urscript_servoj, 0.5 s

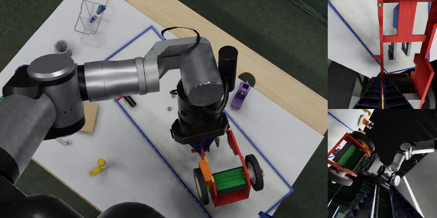R joints -16 -39 22 -49 -143 96 14, 270 -156 229, 6 100 4, -61 1 79, 29. L joints -54 26 -46 -72 72 87 -5, 332 27 135, -24 -26 -94, 78 -63 -2, 5. Camera 146 -2 1197, 19 14 -97, 59 -81 0
servoj([-0.2838, -0.6754, 0.3791, -0.8512, -2.4912, 1.6689, 0.2525]) # right
rq_move(183) # right
servoj([-0.9504, 0.4555, -0.7944, -1.2484, 1.2554, 1.5185, -0.0927]) # left
rq_move(242) # left

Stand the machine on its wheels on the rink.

servoj([-0.2882, -0.6880, 0.4077, -0.8575, -2.5098, 1.6594, 0.2463]) # right
rq_move(181) # right
servoj([-0.8452, 0.4888, -0.6339, -1.1466, 1.4733, 1.5313, -0.0709]) # left
rq_move(255) # left
